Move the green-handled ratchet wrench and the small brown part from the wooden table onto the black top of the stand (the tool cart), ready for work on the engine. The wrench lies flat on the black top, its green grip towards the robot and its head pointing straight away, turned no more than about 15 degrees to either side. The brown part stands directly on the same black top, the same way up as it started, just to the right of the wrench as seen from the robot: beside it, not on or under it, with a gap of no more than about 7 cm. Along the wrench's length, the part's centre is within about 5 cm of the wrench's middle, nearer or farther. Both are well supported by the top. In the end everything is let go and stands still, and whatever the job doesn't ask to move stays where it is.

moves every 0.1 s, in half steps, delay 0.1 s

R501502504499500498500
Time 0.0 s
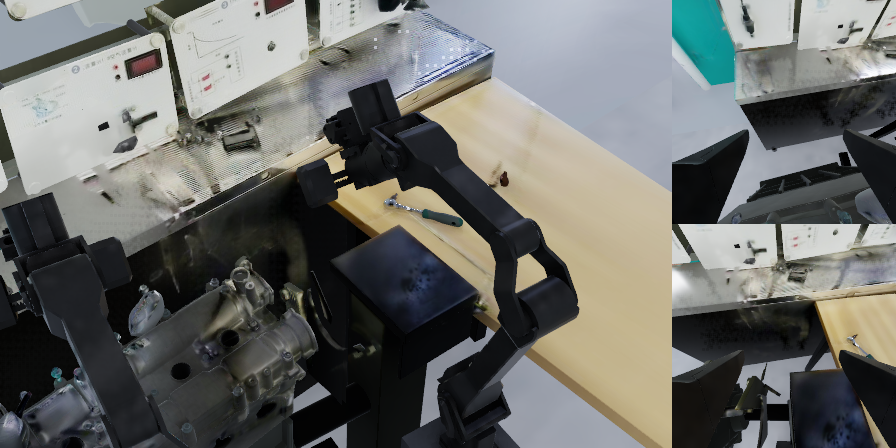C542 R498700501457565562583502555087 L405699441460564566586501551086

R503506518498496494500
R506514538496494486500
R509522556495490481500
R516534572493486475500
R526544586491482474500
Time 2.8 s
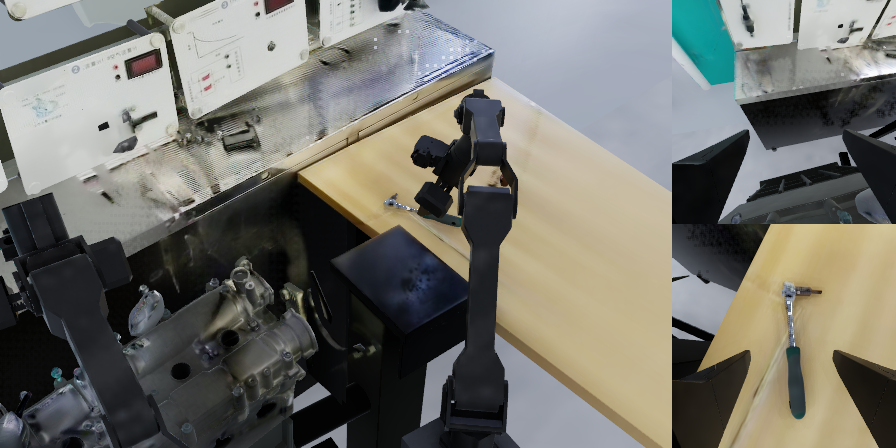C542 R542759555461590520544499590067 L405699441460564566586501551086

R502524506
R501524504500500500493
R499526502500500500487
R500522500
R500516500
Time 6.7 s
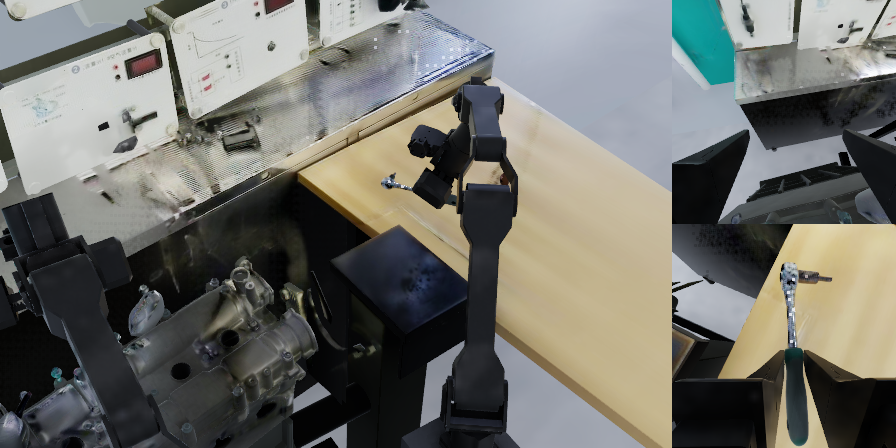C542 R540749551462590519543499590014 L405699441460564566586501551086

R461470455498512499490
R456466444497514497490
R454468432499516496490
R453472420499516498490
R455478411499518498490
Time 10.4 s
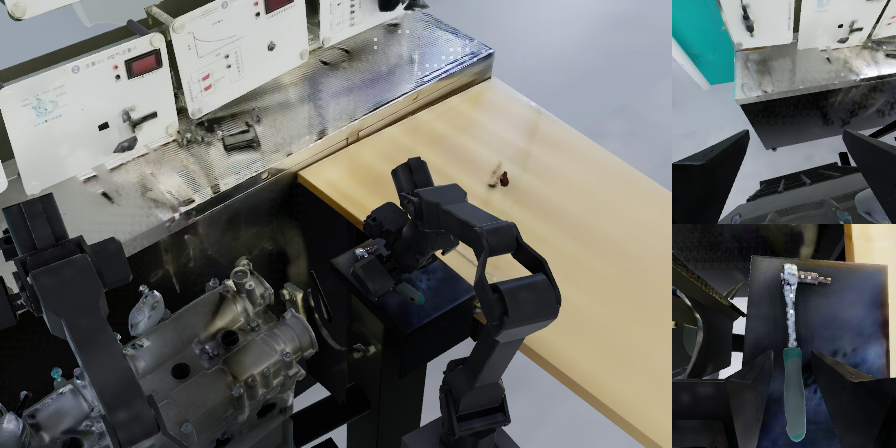C542 R522747494475591534577497564034 L405699441460564566586501551086

R500482500
R501480502500500500526
R503476503500500500526
R502468506500500500513
R502470506
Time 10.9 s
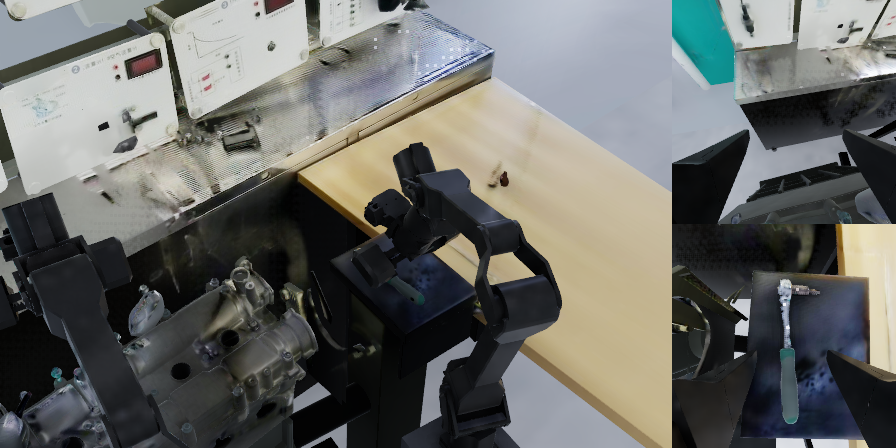C542 R522741495475591534577497564062 L405699441460564566586501551086

R501482504
R501494502
hold
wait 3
R502498508502502501500
R507494533502508501500
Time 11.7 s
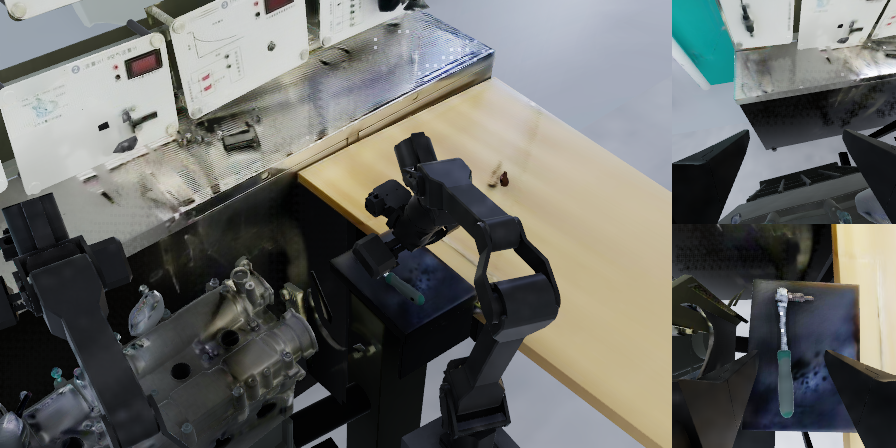C542 R522738495475591534577497564060 L405699441460564566586501551086

R517488568505518503500
R527484600507526502500
R541486628509534504500
R559490648512540505500
R577498661512546505500
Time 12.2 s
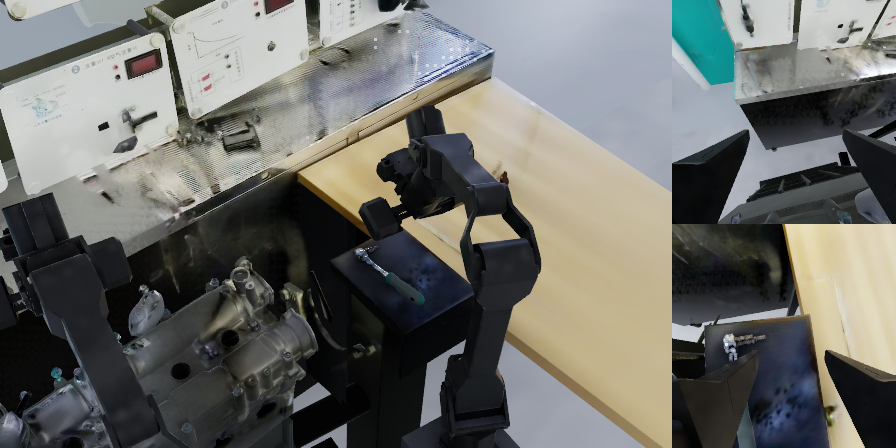C542 R529735518481588543588496547060 L405699441460564566586501551086

R595510667514548505500
R613520662516548504500
R626532650516546506500
R632542634514544506500
R633548613514542505500
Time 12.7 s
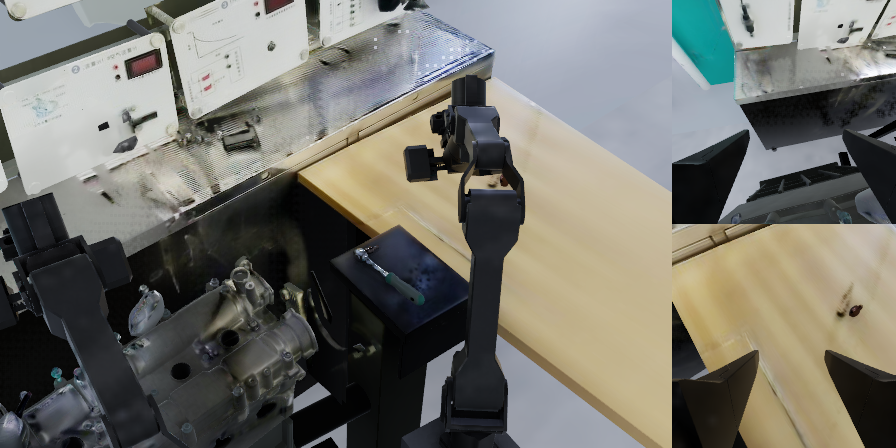C542 R555742558498582558600497508060 L405699441460564566586501551086

R624548590514538505500
R606546568511530503500
R583534546507522502500
R549520526504514501500
R519508509502506501500
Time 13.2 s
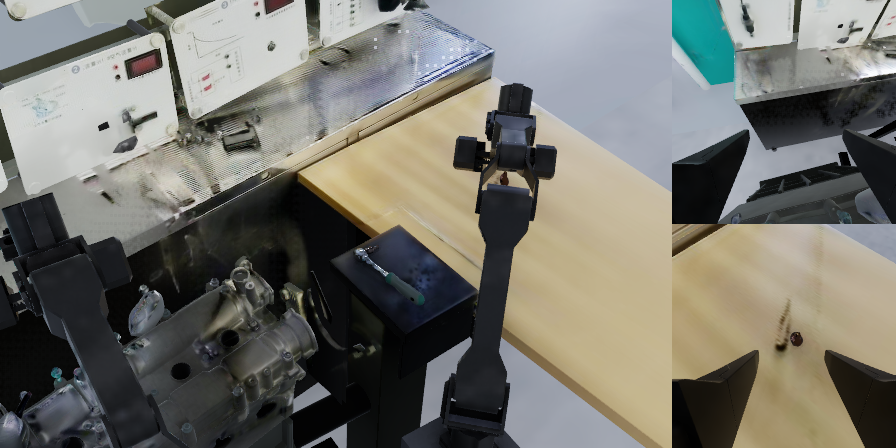C542 R581753576512577563598500481060 L405699441460564566586501551086

R502502501
hold
hold
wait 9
R503508510500500500496
R507516517
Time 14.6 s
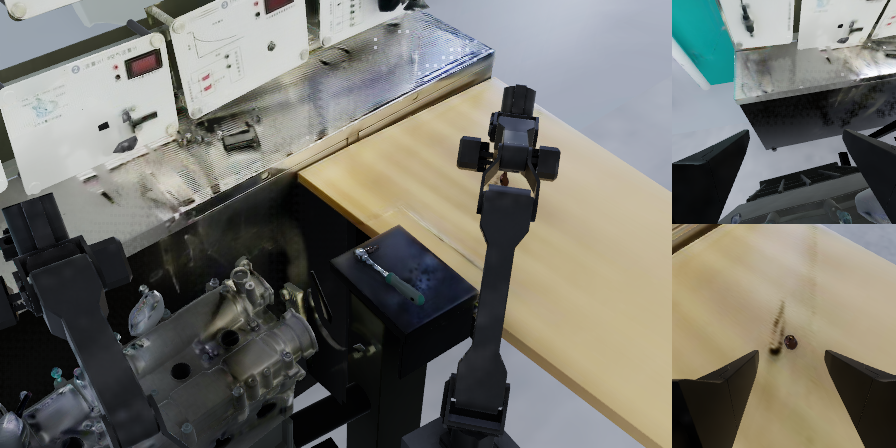C542 R582754577513576564598501480059 L405699441460564566586501551086

R506522521
R507518519
R503518518500500500493
R507520519500502500493
R505524519
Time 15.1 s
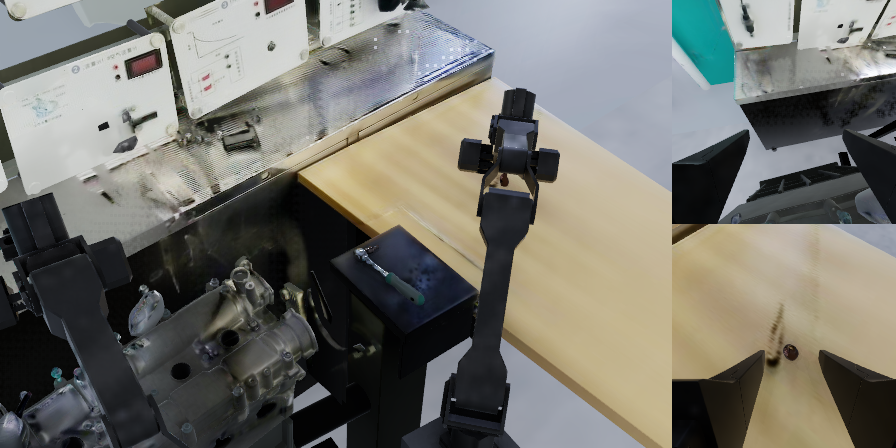C542 R583758581513576564598501479049 L405699441460564566586501551086

R504520515
R503520512500500500495
R503522510
R502520508
R504514505
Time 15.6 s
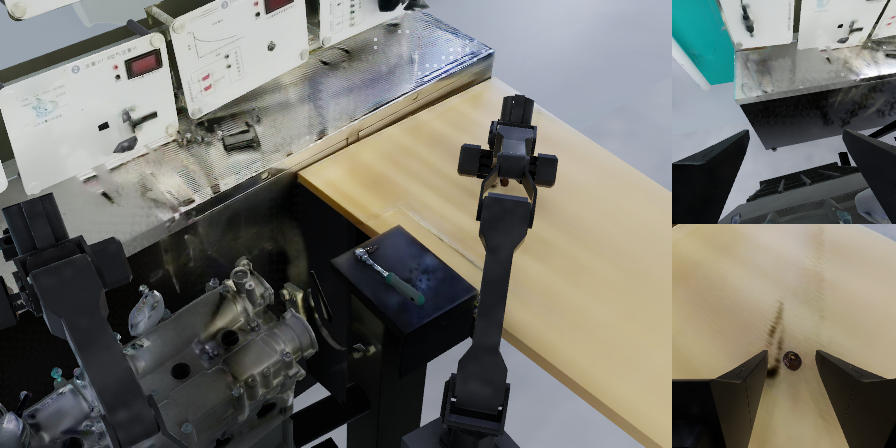C542 R584764585513576563598501479044 L405699441460564566586501551086

R501516504
R501508502500500500460
R502502501502500499460
R502500501500500500472
R499500502500500500481
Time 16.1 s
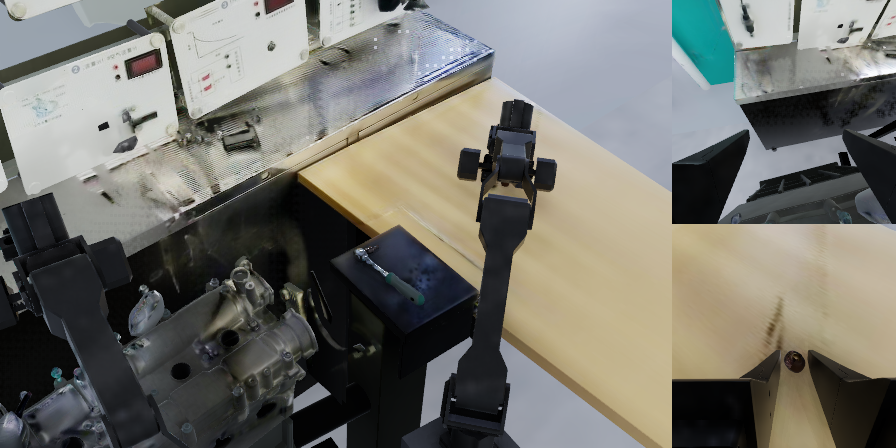C542 R584767585513576563598501479021 L405699441460564566586501551086

R500502500500500500481
R500500500500500500481
R500488500
R499476498
R498474501
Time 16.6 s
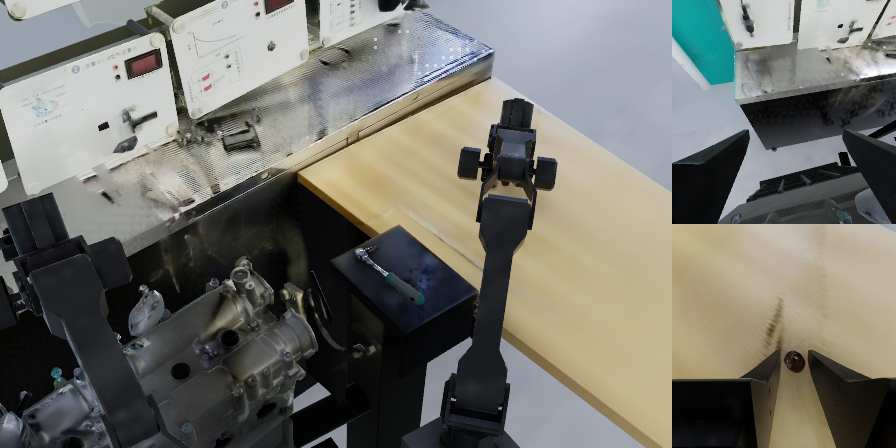C542 R584765585513577563598501479021 L405699441460564566586501551086

R498474499
R495474497
R496470495
R497474497
R499486498
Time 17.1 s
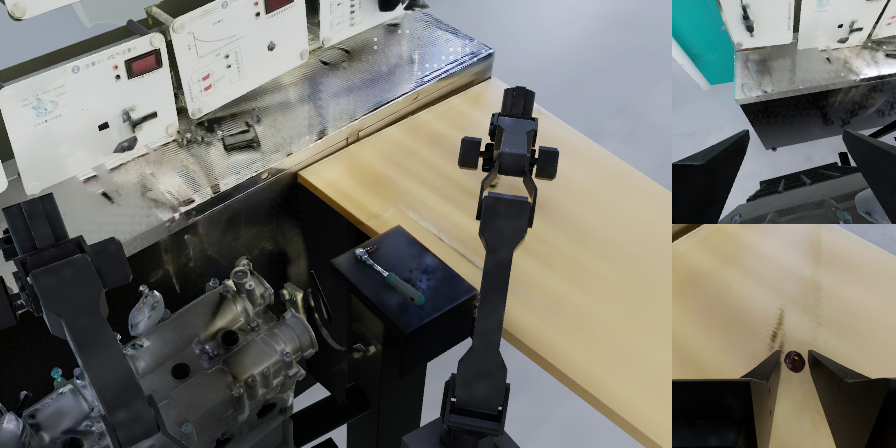C542 R584759585513576563598501479021 L405699441460564566586501551086

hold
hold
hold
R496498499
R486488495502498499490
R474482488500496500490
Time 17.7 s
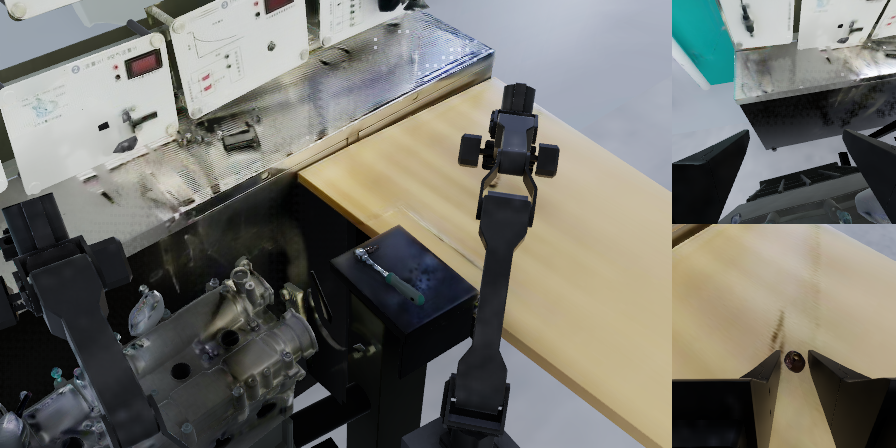C542 R583757584513576563598501479021 L405699441460564566586501551086

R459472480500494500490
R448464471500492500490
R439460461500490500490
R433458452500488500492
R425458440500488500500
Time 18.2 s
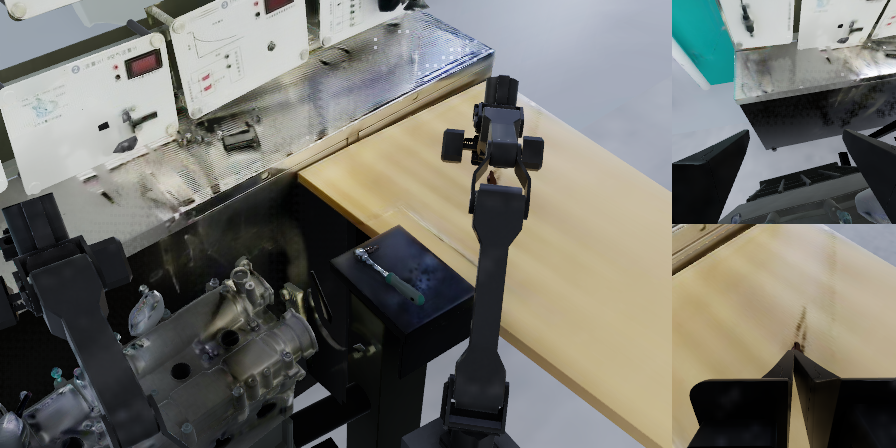C542 R572749577509576564599500486000 L405699441460564566586501551086

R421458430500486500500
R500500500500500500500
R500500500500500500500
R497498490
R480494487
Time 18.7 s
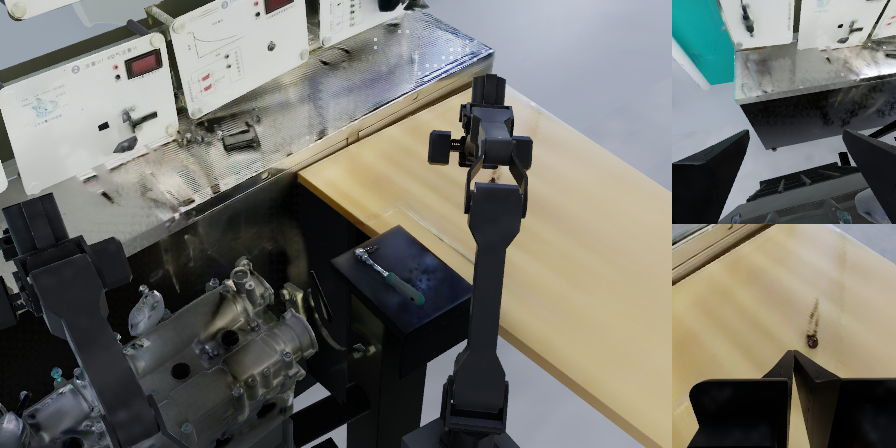C542 R564744570506576564600500490000 L405699441460564566586501551086

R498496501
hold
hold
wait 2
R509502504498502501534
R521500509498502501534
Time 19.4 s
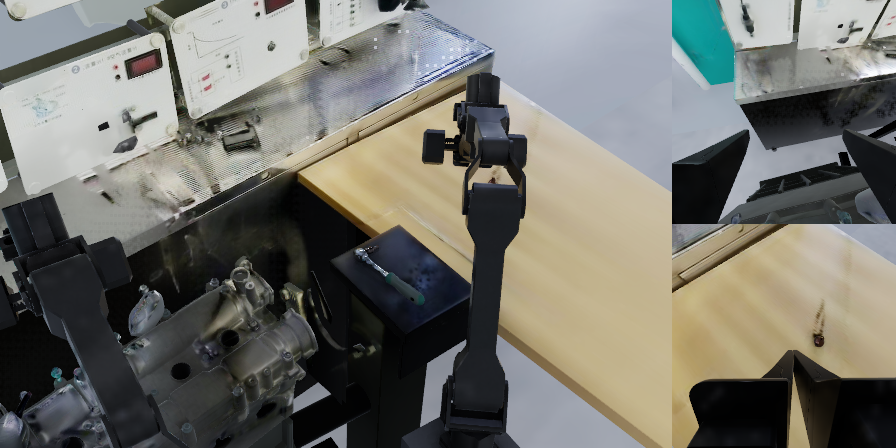C542 R562743569505576565600501491004 L405699441460564566586501551086

R528498511498504501527
R530498510498504501505
R519498507
R516508504498502501525
R516514506498502501526
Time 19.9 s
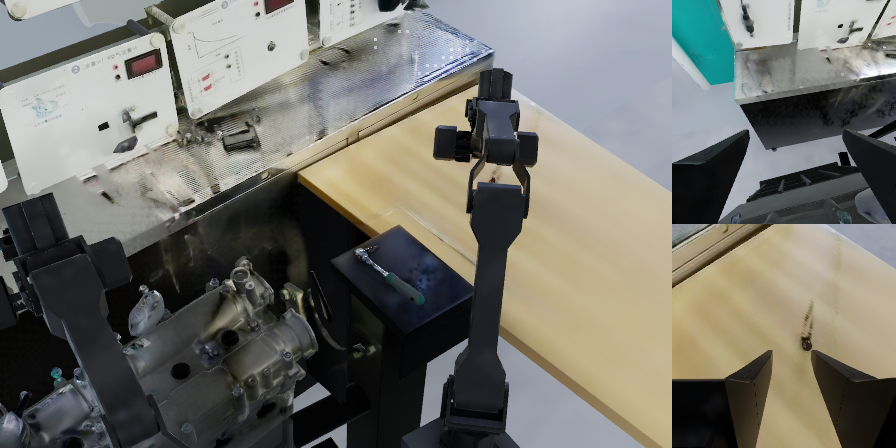C542 R568743571507577563599501488041 L405699441460564566586501551086

R516518504496502501513
R514514505
R512512505498502501500
R511510503
R509508504500502500500
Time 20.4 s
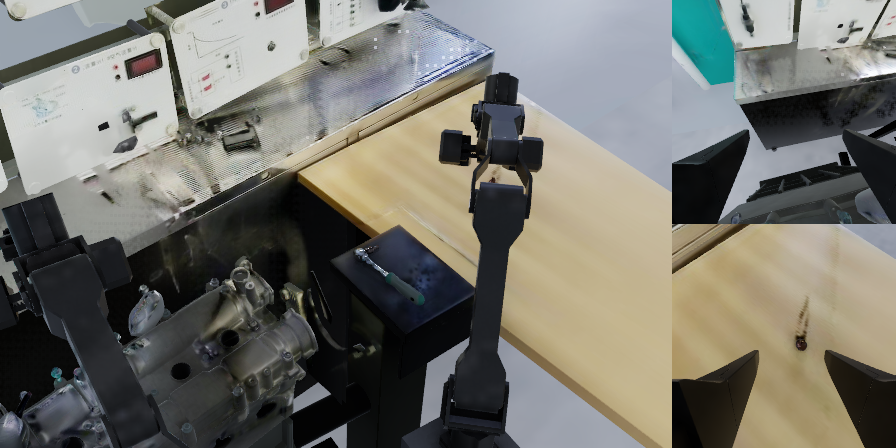C542 R571747572507579561599501487060 L405699441460564566586501551086

R509508504
R509508504500502500500
R507506502
R504506501
R504508501498502501500
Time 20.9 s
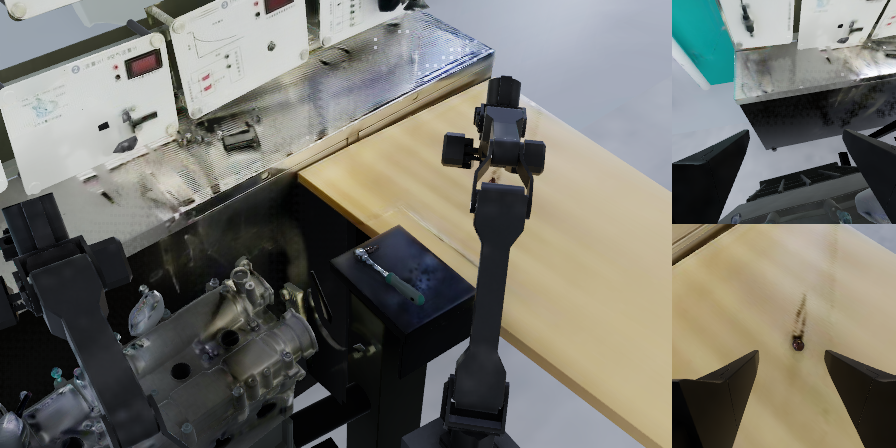C542 R573749573508579561599501486060 L405699441460564566586501551086

R506508500
R504506501
R507506502
R505508503
R504508501498502501500
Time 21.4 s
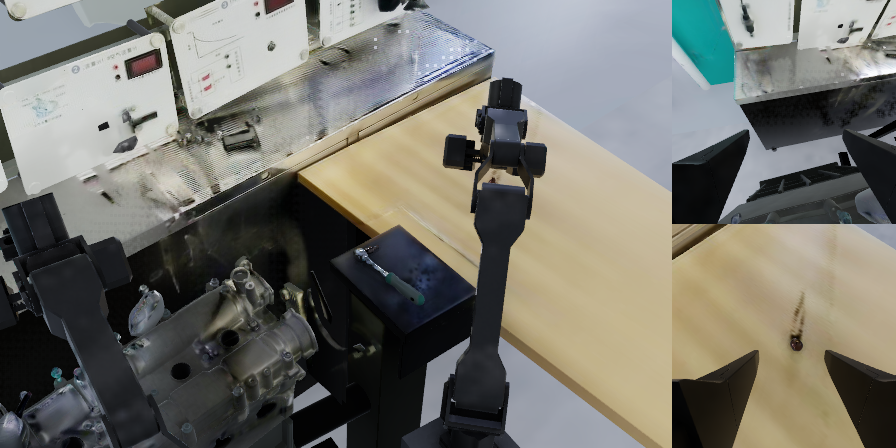C542 R574751573508580560599501485060 L405699441460564566586501551086

R504508501
R505508503
R507508502
R502504501
hold
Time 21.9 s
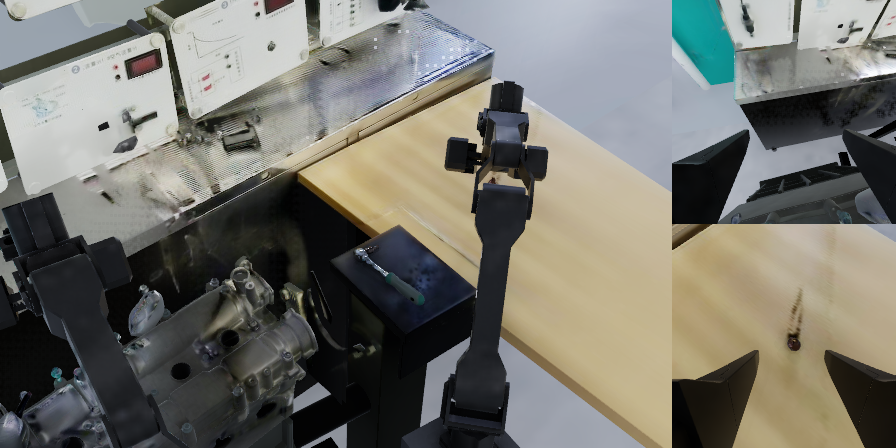C542 R575753574509580559599501484060 L405699441460564566586501551086

hold
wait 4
R504510505500502500496
R508518514
R507524517
R506520515498502499500
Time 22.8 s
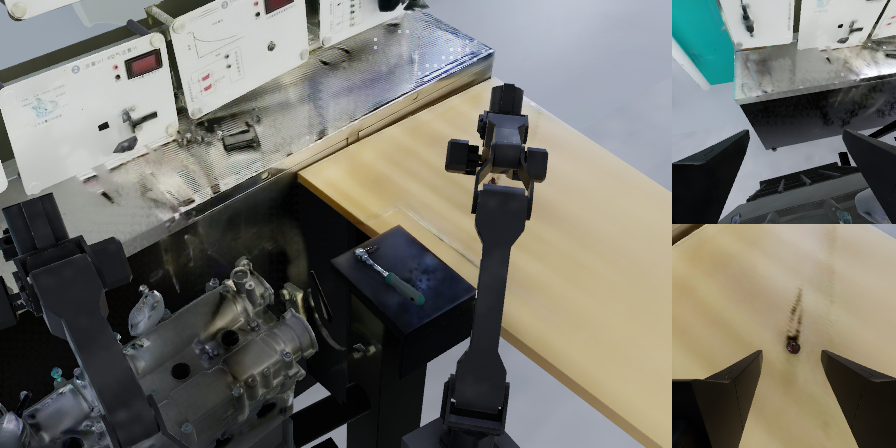C542 R575755575509580559599501483053 L405699441460564566586501551086

R506520513498502499493
R506522515499500498493
R506528513
R505522511
R505522509500502500495
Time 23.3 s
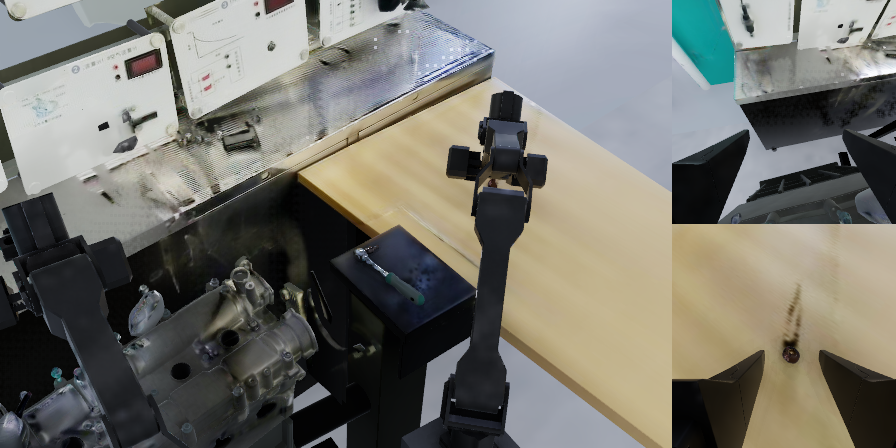C542 R577762578510581558598500482049 L405699441460564566586501551086

R503520510
R502522508
R501518504
R501514502
R499508502500500500460
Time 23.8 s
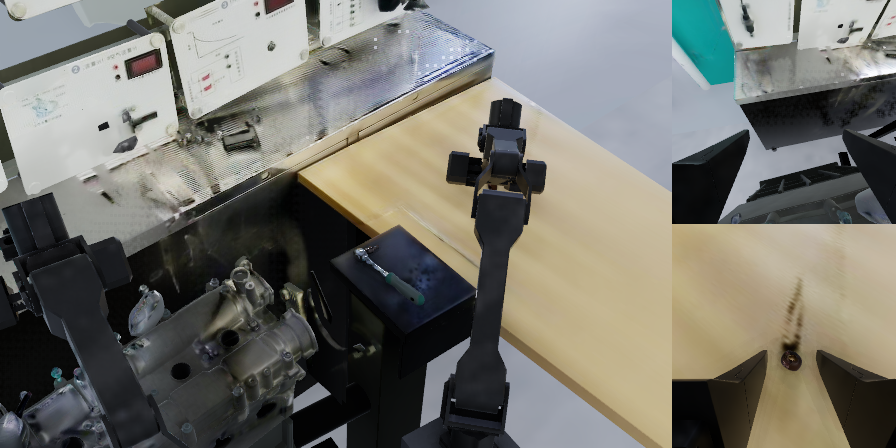C542 R578766580511580558598500482044 L405699441460564566586501551086

R502504499500500500460
R502500499500500500472
R502500499500500500482
R501500502500500500482
R500500500500500500482
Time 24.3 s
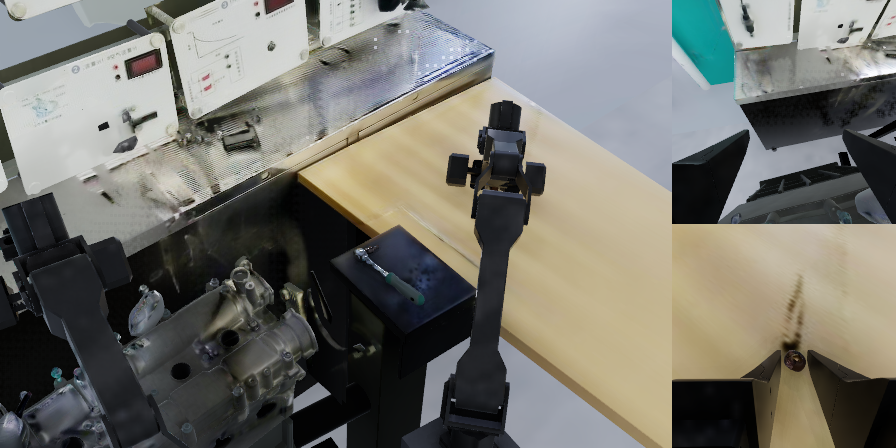C542 R578767580511581558598500482020 L405699441460564566586501551086

R498488501
R499476498
R501474498
R498472499
R497474497
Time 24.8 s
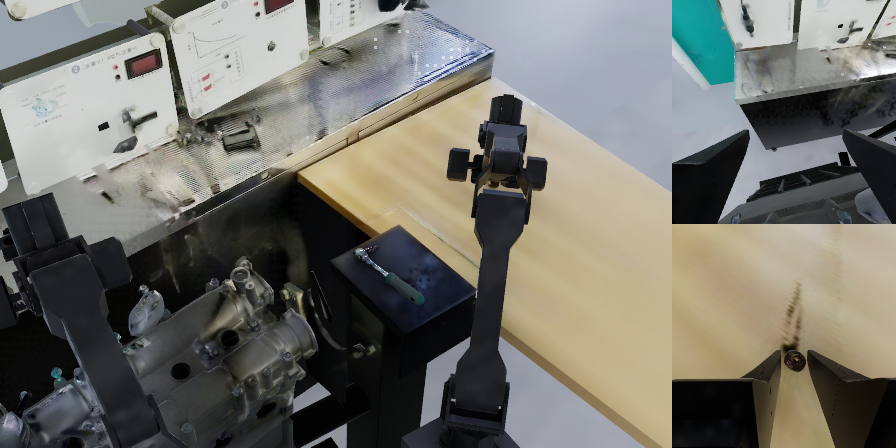C542 R578764580511581558598500482020 L405699441460564566586501551086

R496468495
R497474497
R499486498
hold
hold
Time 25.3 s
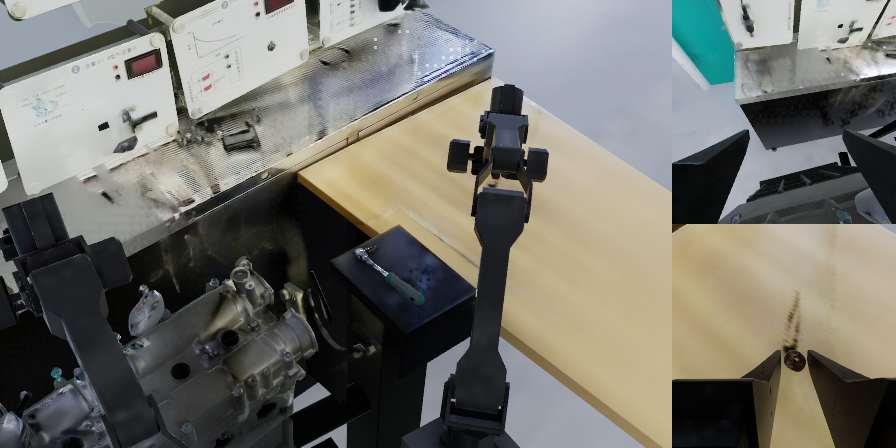C542 R577758579510581558598500482020 L405699441460564566586501551086

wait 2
R498496499
R485488492500498500490
R471478483500494500490
R455468471500492500490
R441462460500490500490
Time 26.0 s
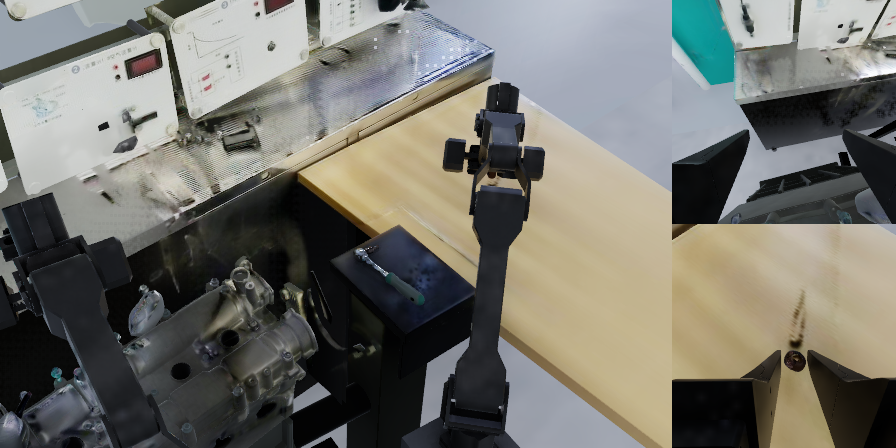C542 R574755577509581558599500484020 L405699441460564566586501551086

R434458448500488500490
R429456437500486500490
R423458424500486500490
R422462412500486500490
R421468401500484500490
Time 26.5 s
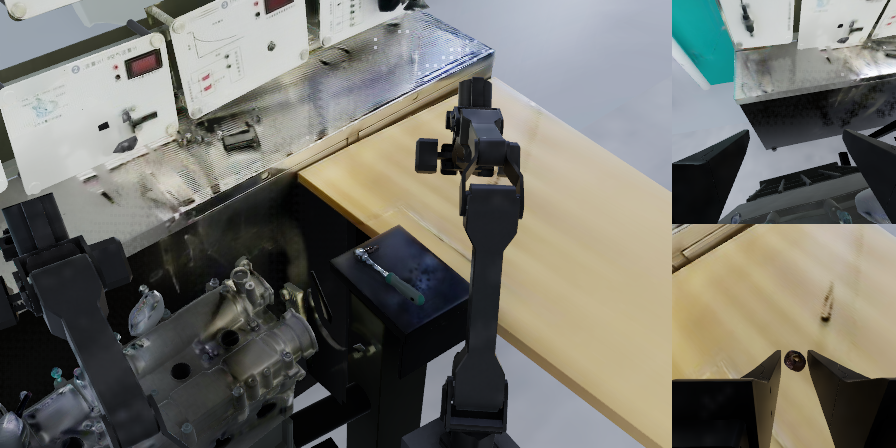C542 R556744561503580560600500495020 L405699441460564566586501551086

R429476393500484500490
R434484387500484500490
R440496386498484501490
R448506386500484500490
R456512392500484500490
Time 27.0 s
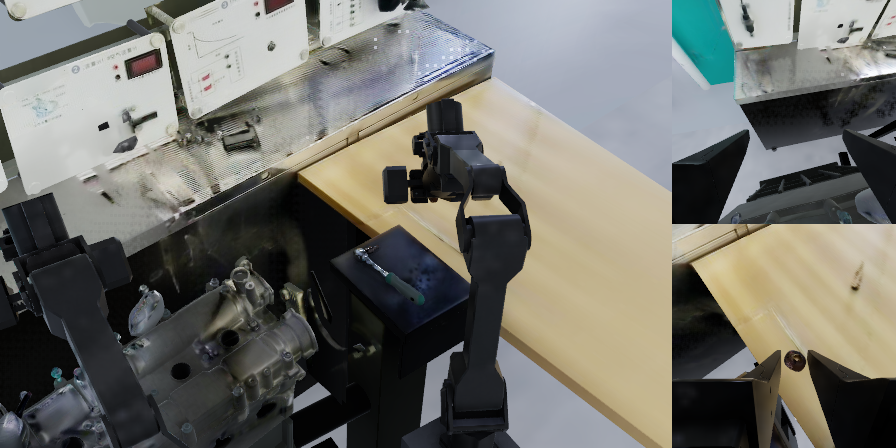C542 R540739534495580559600500509020 L405699441460564566586501551086

R464518400500486500490
R471520408500488500490
R478526421500488500490
R485522438500490500490
R490518455
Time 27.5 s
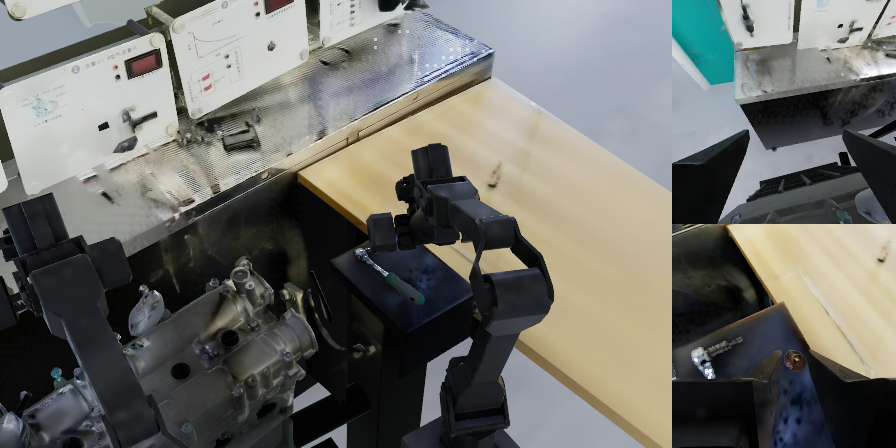C542 R533743511488580559598500519020 L405699441460564566586501551086

R493510475
R497504488
hold
hold
hold
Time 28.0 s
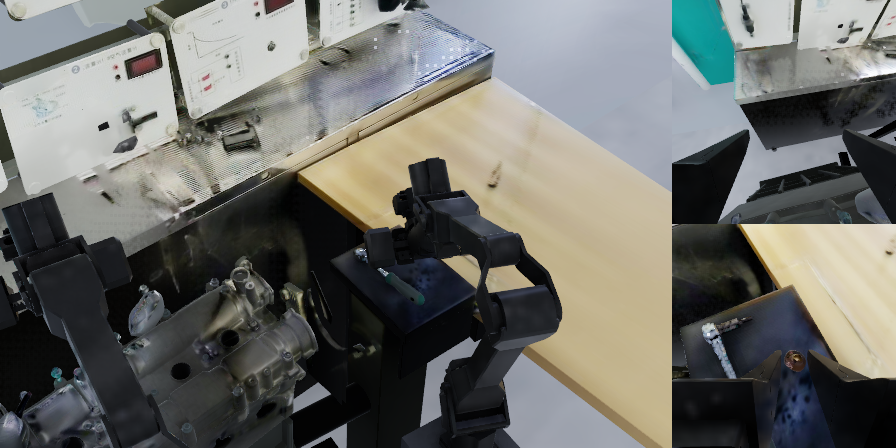C542 R531744506487580559598500521020 L405699441460564566586501551086

hold
R500512500500498500490
R500524500
R500524500
R500520500
R501512502
R498508501
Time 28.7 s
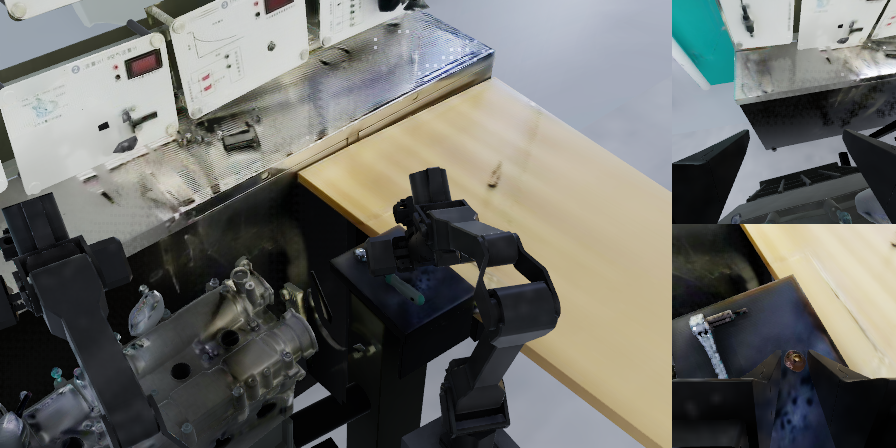C542 R532749506487580559598500521020 L405699441460564566586501551086

R498502501501498502522
R500502500499498502522
R500502500498500501520
hold
hold
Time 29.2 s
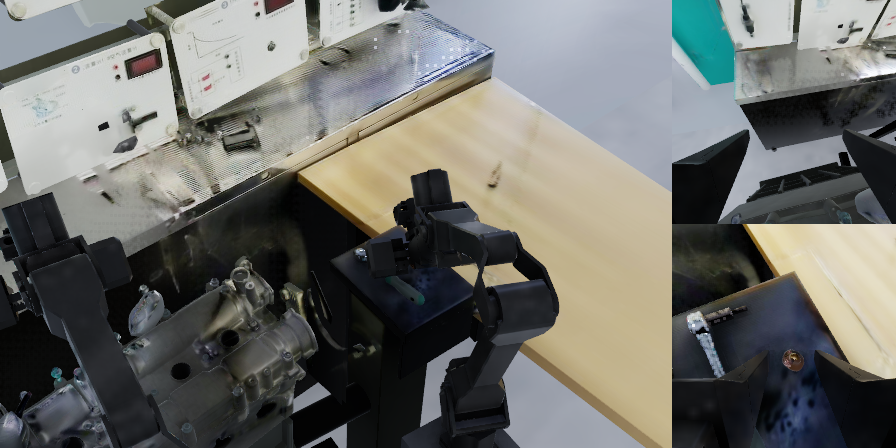C542 R531750506486580558597501522040 L405699441460564566586501551086

hold
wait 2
R500488500
R499476498
R499468496
R501476498
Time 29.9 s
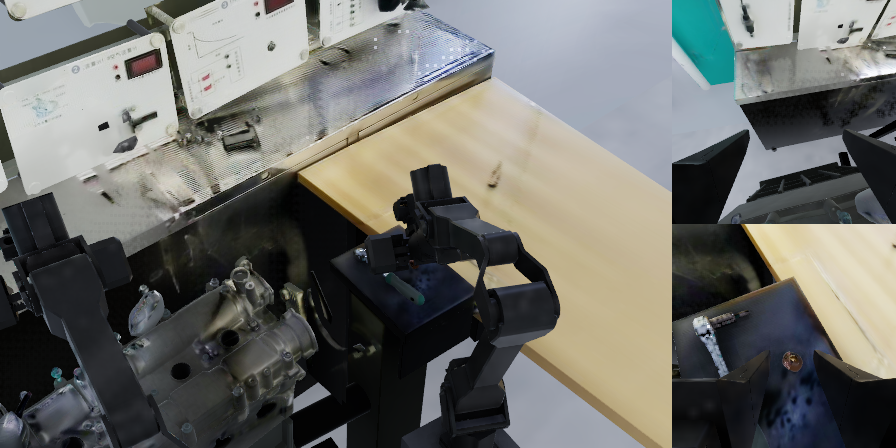C542 R531747506486580558598501522039 L405699441460564566586501551086

R503478495500500500517
R502476491500500500517
R501470489500500500506
R501472489
R502472491
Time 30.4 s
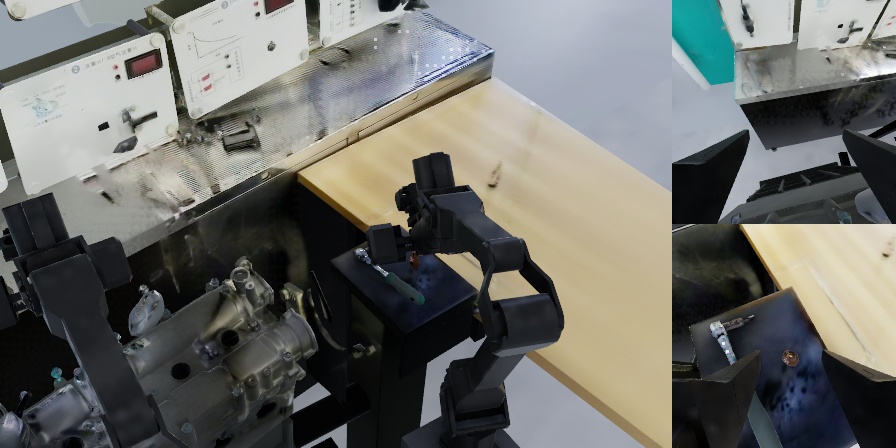C542 R532740504486580558598501522055 L405699441460564566586501551086

R502482493
R502482491500500500530
R501476489500500500530
R503472487500500500516
R503472487
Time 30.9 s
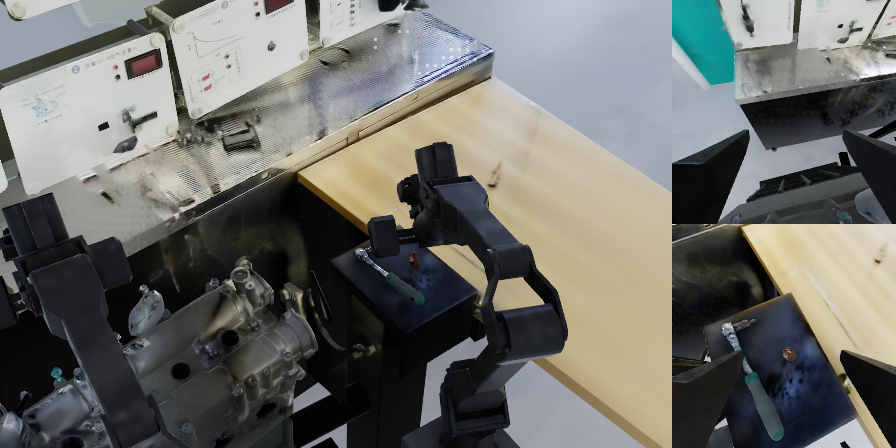C542 R532735502486580558598501522089 L405699441460564566586501551086

R501476489
R500486494
R501496498
hold
hold
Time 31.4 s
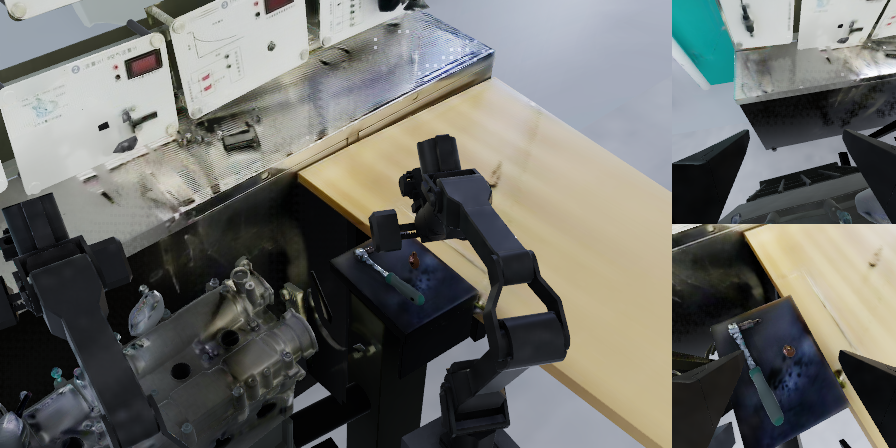C542 R533730500486580558598501522086 L405699441460564566586501551086

hold
hold
hold
hold
hold
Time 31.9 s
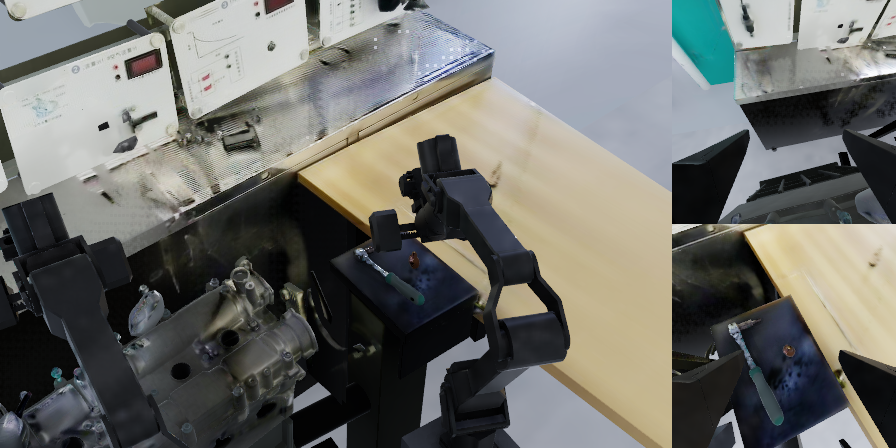C542 R533730500486580558598501522086 L405699441460564566586501551086

hold
hold
hold
hold
hold
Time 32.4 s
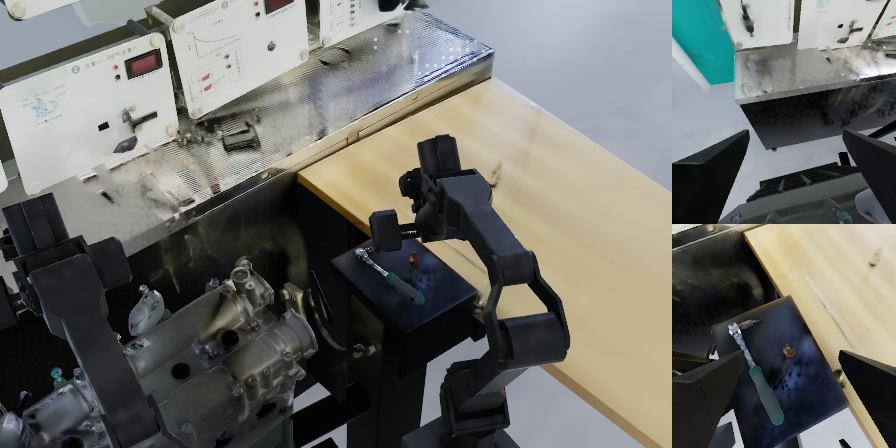C542 R533730500486580558598501522086 L405699441460564566586501551086

done
